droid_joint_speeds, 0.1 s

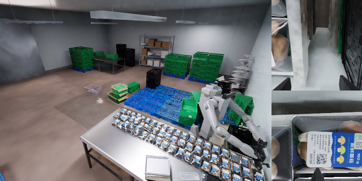R joints -62 -31 75 50 -60 -48 12, 827 -226 127, 40 20 -89, 45 -89 0, 0. L joints 59 17 -70 -59 -34 -22 79, 702 20 123, 2 -4 -100, -49 87 -5, 53. Torso joints -217. Base. Camera 966 -2039 1727, -79 42 -45, 47 88 0

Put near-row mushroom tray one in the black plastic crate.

[0.03, 0.07, -0.02, 0.05, 0.00, 0.01, -0.10, 1.00, 0.01, -0.07, -0.04, 0.23, -0.06, -0.11, -0.11, 0.40, 0.000, 0.000, 0.000, 0.00]
